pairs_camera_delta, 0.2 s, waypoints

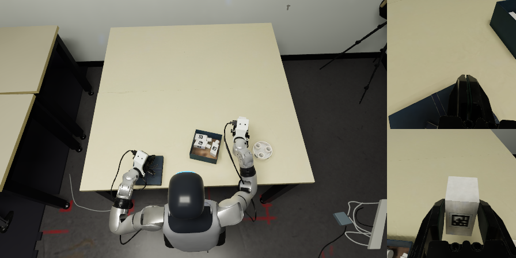R 229 -25 1118, 21 -65 73, 98 11 -18, 35. L -194 135 1133, 48 -48 73, 85 46 -26, 0. Camera 1171, -1 -46 -89

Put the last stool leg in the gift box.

R: position x=-45 y=+2 z=+3 rotation rx=-4.1 ry=-5.5 rz=-13.4 grip=-20 | L: position x=+0 y=+0 z=+0 rotation rx=+0.0 ry=+0.1 rz=+0.0
